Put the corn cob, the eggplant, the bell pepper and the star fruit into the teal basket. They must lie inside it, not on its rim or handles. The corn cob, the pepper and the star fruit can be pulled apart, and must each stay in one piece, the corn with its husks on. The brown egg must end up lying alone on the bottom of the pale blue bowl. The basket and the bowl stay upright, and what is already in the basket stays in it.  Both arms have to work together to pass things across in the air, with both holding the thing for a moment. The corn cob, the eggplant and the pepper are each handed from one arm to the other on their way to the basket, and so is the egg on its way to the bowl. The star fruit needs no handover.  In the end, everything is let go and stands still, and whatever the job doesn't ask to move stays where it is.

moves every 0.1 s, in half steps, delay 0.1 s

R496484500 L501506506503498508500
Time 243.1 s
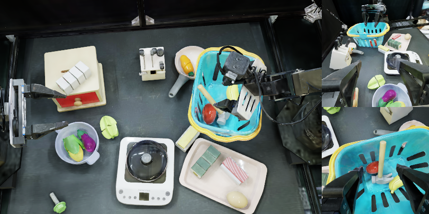C567 R533685336440576527540499592060 L442664316597518516515509402059

R494466499 L505512513508496517500
R463458492496506500500 L508518519513494528500
R435458487492512501500 L510516521517494532500
R417472481490514499500 L506518519518494536500
R412478481490514499500 L504516519518496538500
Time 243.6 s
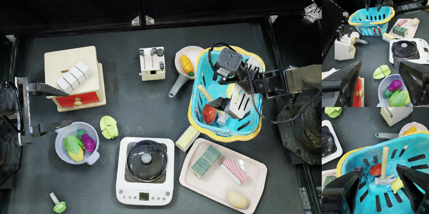C567 R526681334445579527545501589060 L442671320590537523516521404059

R410482481488516499500 L501516512518498538500
R410484481488518499500 L499514510516500538500
R409484483486520499500 L495514506514504538500
R410484481486522499500 L494512501512504537500
R410482481486522499500 L490510499510506537500
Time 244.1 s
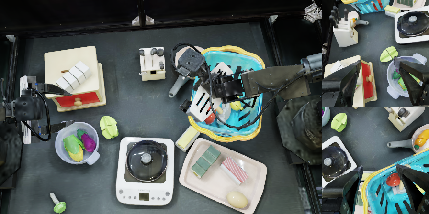C567 R510681330452584527556505583060 L441676322576558528507536407059

R410482479486522499500 L489510493510508539500
R410482481484522498500 L487506491508510539500
R410480481484524498500 L485504488508512539500
R412480481484524498500 L483502486508512537500
R412480481484524498500 L479500486506512537500
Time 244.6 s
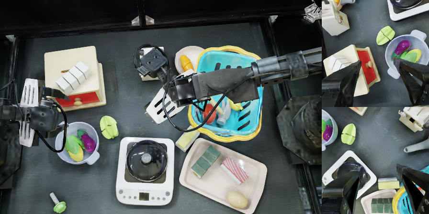C567 R492682326463589525570509571060 L436681321555578529487542410059

R412482481486522501500 L478498482506516537500
R411486483486522501500 L478494482504516535500
R415494483486522501500 L478494478504518535500
R419502484486522501500 L476490477502518536500
R427512488488520503500 L474486477502520536500
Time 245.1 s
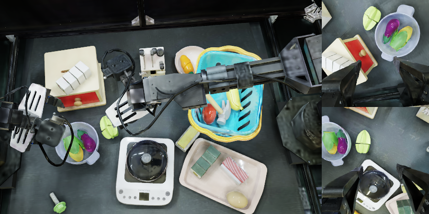C567 R474685322472594521581511558060 L430683317532591527463538415059

R433522491488520503500 L472486477500518536500
R440530496488518503500 L474484475500520534500
R446534498490518503500 L472482475498520534500
R457528506494514503500 L473476473498522534500
R467518513495510506500 L471476473498522534500
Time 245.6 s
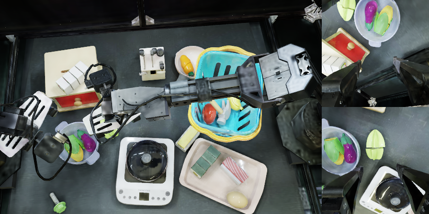C567 R463699318479596517588511546060 L423682312508597525441524423059

R477494512497506508500 L471472473496522534500
R483476510499504510500 L472472475494522534500
R485464509499504510500 L482476482496514522500
R485464507499502510500 L486478484496512518500
R487464507499502510500 L488478485496512516500
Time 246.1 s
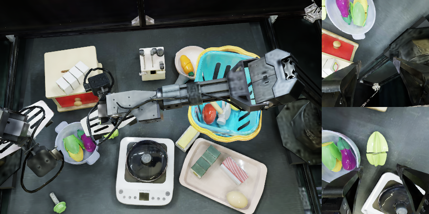C567 R461705319481597516589511544060 L417679308487596523426506433059

R487464509499502510500 L488478485496514516500
R489464507499502508500 L487480487497512514500
R491466505499502508500 L495484491497508506500
R494474501 L495486491497506506500
R496484498 L493482491497508508500
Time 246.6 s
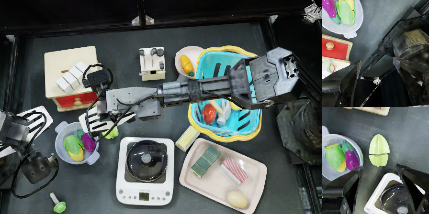C567 R459701320477596516589514543060 L414676305477595523421496439059

R498494498 L491482489497508510500
L493482489497508508500
L497486492498506504500
L500490496
L502490498
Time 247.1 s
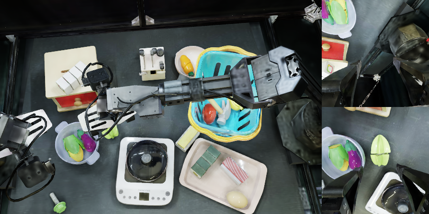C567 R459700320477596516589515543060 L412675304472593523419490442059

L502492498
L502492498
L502492498
L502492498
L500494498
hold
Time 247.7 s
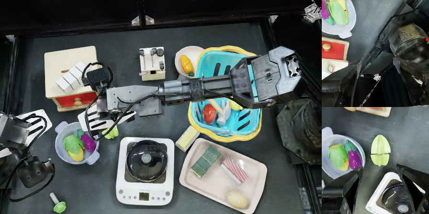C567 R459700320476596516589515543060 L412674304472593523419490442059

hold
hold
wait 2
R505516509495498506500
R510532517489498509500
R504548523487496513500
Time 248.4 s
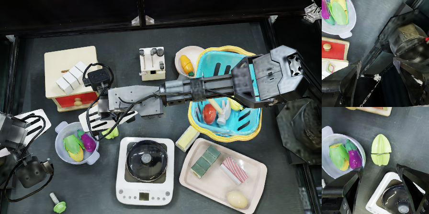C567 R459701320474596514588518543060 L412674304473594523419490443059

R498554524487496513500
R496552516489496511500
R497540508491496507500
R498534502496498504500
R498534500
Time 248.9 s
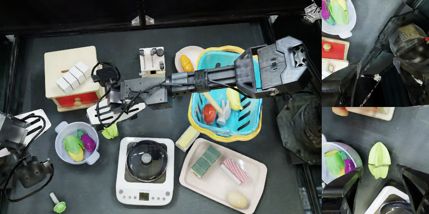C567 R457710324464593505585530542060 L412674304473594523419490443059

R500536500
R500542500
R502544500499498494500
R498540502
R496536502
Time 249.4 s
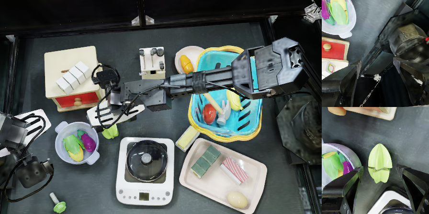C567 R457713323464593505585530542060 L412674304473594523419490443059

R496530500
R496524500
R498520500
R498518500
R500516500
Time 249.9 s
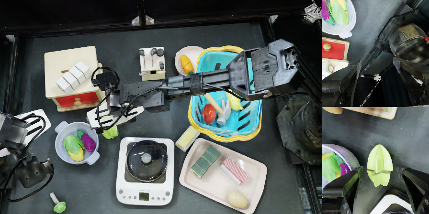C567 R456715323465593504585530542060 L412674304473594523419490443059

R500516500
R500516500
R500514502
R500508502
hold
hold
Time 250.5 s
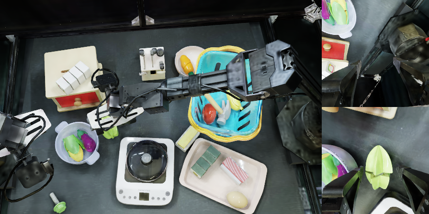C567 R456717324466594504585529543060 L412674304473594523419490443059

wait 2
R500500500500500500494 L500500500500500500494
R500500500500500500494 L500500500500500500494
R500500498500500500488 L500502500500500500488
R500500500500500500488 L500500500500500500490
R500500500500500500488 L500500500500500500494
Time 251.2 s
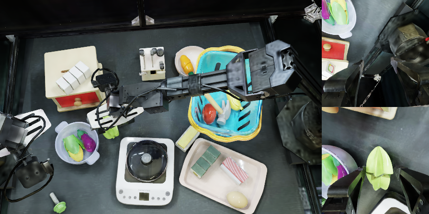C567 R456717324465594504585529543048 L412674304473594523419490443048

R500500500500500500488
R500500500500500500488
R500500500500500500488
R500500498500500500488
R500500500500500500494
